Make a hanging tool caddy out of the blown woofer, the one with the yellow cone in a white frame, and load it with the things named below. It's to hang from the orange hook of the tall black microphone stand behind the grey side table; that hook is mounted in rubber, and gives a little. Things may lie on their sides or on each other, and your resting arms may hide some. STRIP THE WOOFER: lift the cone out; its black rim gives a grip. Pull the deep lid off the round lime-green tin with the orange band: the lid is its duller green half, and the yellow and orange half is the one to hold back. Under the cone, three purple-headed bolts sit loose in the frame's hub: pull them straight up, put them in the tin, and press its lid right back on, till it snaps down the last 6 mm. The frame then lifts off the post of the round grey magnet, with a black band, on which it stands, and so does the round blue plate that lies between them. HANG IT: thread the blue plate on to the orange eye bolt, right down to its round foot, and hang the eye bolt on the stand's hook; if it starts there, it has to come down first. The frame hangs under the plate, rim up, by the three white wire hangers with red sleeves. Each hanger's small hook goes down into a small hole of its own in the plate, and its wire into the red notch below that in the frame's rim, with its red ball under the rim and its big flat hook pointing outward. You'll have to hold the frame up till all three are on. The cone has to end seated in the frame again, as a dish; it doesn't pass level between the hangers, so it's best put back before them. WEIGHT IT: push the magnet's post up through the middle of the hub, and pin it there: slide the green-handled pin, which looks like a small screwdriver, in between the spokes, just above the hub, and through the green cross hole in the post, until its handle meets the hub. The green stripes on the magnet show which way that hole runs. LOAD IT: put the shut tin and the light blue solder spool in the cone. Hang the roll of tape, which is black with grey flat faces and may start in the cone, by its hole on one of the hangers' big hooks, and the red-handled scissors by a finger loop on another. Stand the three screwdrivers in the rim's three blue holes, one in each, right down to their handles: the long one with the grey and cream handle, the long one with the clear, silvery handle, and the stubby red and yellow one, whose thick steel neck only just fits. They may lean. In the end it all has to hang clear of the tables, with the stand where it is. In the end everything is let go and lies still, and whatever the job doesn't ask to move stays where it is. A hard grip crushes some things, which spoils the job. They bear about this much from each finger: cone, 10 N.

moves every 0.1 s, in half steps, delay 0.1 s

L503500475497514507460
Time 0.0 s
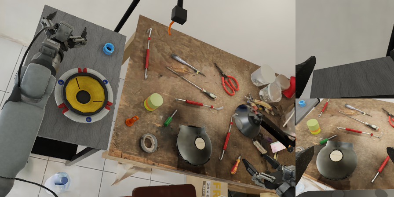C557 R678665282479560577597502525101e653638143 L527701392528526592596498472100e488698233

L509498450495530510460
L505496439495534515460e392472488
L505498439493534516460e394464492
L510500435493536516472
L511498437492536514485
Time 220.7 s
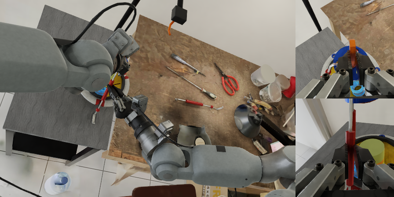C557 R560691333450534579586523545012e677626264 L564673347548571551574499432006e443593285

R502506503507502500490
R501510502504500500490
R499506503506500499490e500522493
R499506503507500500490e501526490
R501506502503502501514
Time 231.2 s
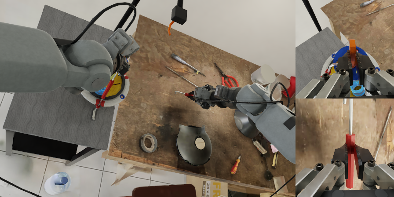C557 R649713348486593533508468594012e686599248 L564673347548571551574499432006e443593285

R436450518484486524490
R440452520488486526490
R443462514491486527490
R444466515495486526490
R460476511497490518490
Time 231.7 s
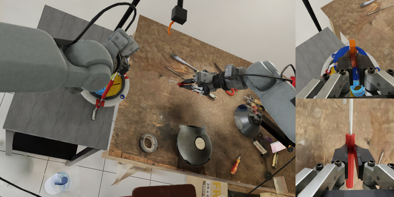C557 R632701351460590517500481598012e681597257 L564673347548571551574499432006e443593285

R460478511501492518490e488500519
R442470509503488524490
R458478507501490518490
R454478509501492518490
R440474509503490524490
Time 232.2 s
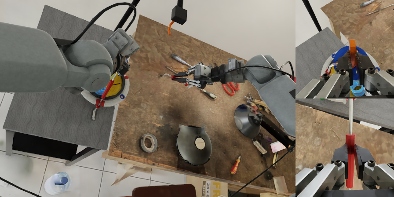C557 R619694353443581513494480598012e679599262 L564673347548571551574499432006e443593285

R448480506504490521490
R450482507504494521490
R439478507503494524490
R443482507504494521490
R442486505502498522490
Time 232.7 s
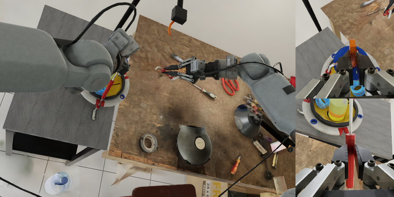C557 R605688354426567510491476597012e677604265 L564673347548571551574499432006e443593285

R436488506499502529490
R448494503497500523490
R450502502496502521490
R444498504495506526490
R452506499495504522490
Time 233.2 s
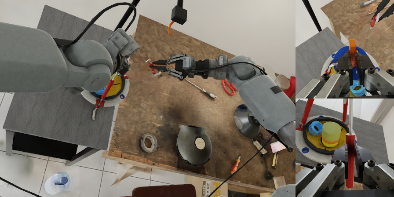C557 R591685355414549511498476597012e675611269 L564673347548571551574499432006e443593285

R463508497496502512490
R466500502498502508490
R467498499498502508490e498522501
R475502497499502505490e501524497
R479502496
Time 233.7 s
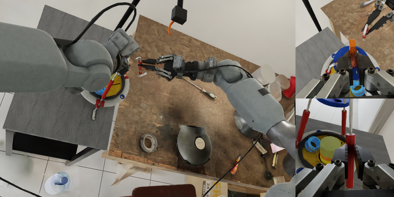C557 R582686355409541511502478598012e673616270 L564673347548571551574499432006e443593285

R483498499
R485498498
R487500498
R487500498
R487500498
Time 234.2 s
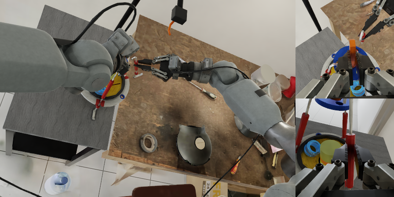C557 R579686354409540512503479598012e673618270 L564673347548571551574499432006e443593285

R486500497
R489498497e501512497
R493498500e501512497
R496496500
hold
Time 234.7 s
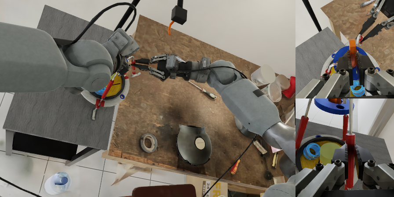C557 R576686354409540512503478598012e673619270 L564673347548571551574499432006e443593285

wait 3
R497502499
R493506497
R490506495
R490506495
R493512497
R498518497
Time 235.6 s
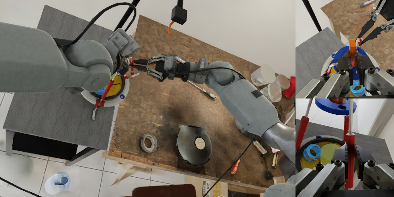C557 R575687353409540512503478598012e673620270 L564673347548571551574499432006e443593285

R499518498
R500516500498498501490
R496512500496498505490
R496508500495500508490
R497506499497502507490e498528497
